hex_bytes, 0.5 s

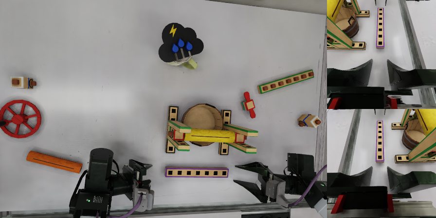R 374 660 -269, -94 34 6, 6 1 100, 48. L 62 655 -245, 92 38 -7, -8 0 -100, 45. Camera 702, 16 98 -6, 99 -16 0

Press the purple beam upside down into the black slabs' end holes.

80080080080080080071882281A8BE7F88157FA768
